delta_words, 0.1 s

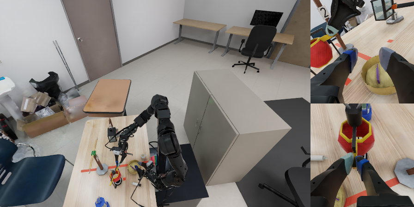R -256 978 466, -19 54 -82, -97 0 22, 6. L -129 1004 481, -82 -5 58, 52 35 77, 31. Camera 1116, 0 66 75, 100 0 0

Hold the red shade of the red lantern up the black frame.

R close 6 L left 2 up 1 near 1 tipaway 0 open 1
